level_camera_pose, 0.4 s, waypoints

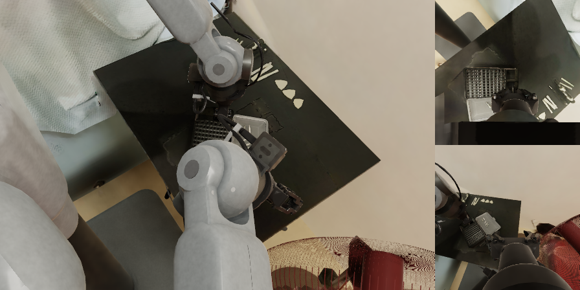R 124 675 320, 38 84 39, 71 1 -71, 89. L 24 823 583, 0 98 22, 9 -21 97, 9. Camera 850, 1 86 52, 100 -1 0
R531669330538584539571501429089 L506706396500598522509479597009

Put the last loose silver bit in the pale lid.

L507706396502596527510473596008
